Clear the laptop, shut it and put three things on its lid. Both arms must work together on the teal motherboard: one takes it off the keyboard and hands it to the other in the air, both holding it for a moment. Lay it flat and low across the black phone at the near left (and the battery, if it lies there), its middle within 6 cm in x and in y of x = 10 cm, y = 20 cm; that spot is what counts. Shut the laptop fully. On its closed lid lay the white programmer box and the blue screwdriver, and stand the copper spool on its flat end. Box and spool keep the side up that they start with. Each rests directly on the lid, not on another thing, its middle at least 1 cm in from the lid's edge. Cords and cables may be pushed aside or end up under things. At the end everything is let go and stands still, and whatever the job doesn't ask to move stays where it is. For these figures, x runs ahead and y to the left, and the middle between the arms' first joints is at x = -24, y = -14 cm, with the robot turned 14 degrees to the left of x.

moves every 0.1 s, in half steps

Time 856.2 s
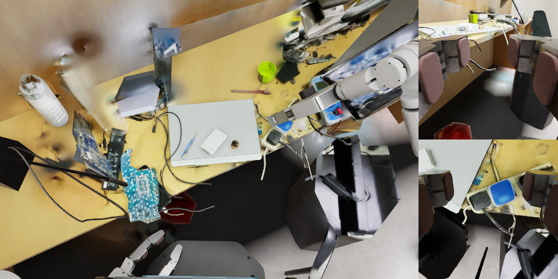C569 R563767377471593524586514550101e643710302 L470798279561508579579500439062e392721147

hold
hold
hold
hold
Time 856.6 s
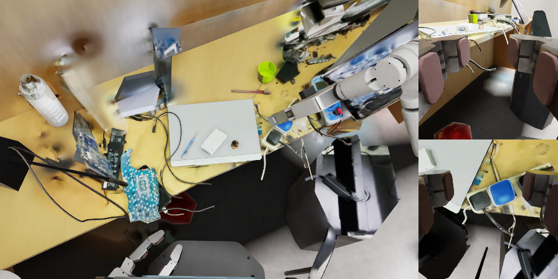C569 R563767377471593524586514550101e643710302 L470798279561508579579500439062e392721147

hold
hold
hold
hold
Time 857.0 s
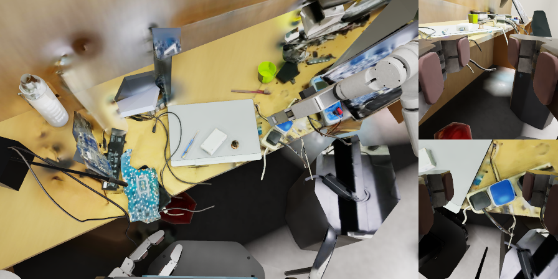C569 R563767377471593524586514550101e643710302 L470798279561508579579500439062e392721147

hold
hold
hold
hold
